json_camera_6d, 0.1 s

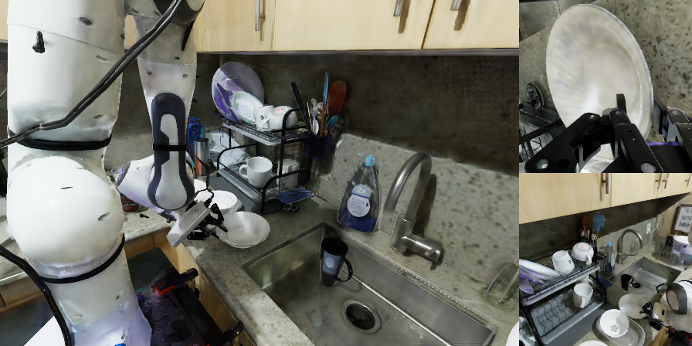R -125 190 804, 60 55 59, -69 72 3, 24. Camera 705, 3 -91 -41
{"arm": {"position": [-0.125, 0.190, 0.804], "rotation": [0.405, 0.424, -0.810, -0.691, 0.722, 0.033], "gripper": 0.024}}

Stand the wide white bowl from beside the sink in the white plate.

{"arm": {"position": [-0.126, 0.193, 0.805], "rotation": [0.406, 0.427, -0.808, -0.699, 0.714, 0.026], "gripper": 0.024}}
